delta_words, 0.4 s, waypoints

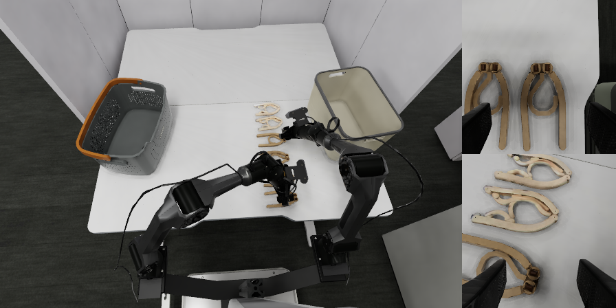R 255 905 618, -23 75 62, 94 0 35, 59. L 204 872 337, 42 91 6, 6 4 -100, 81. Camera 993, 0 88 48, 100 0 0

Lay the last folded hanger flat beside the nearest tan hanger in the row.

R down 1 near 1 tipaway 0 open 1 L left 3 up 88 away 2 tipaway 5 tipright 8 open 1
